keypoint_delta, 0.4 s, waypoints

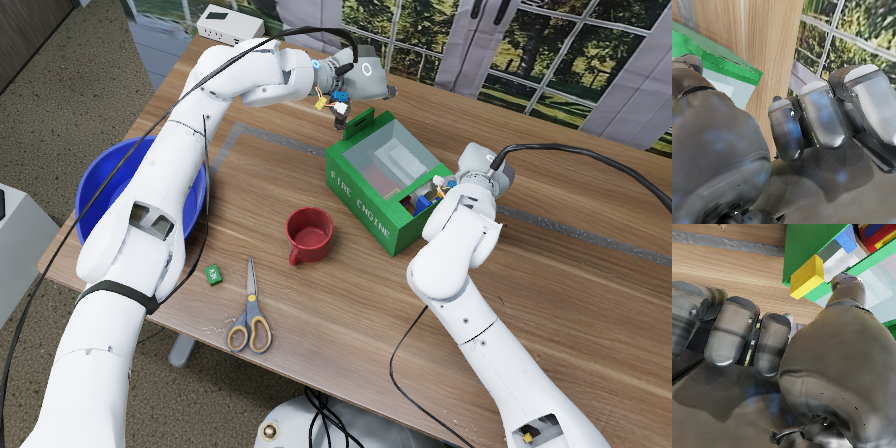R 203 861 531, -10 98 19, -78 4 -62, 57, tips -62 -129 235, -60 -199 236, -23 -142 136, -2 -144 133, 17 -151 126. L 42 834 670, -15 88 45, 79 -17 59, 84, tips -89 117 220, -92 215 220, -45 148 126, -24 150 123, -4 157 116. Camera 1034, 0 89 46, 100 0 0

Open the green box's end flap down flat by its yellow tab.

R501526498496502494502500501t500500500i500500500 L487535509518506491512511485t500501500i500499500
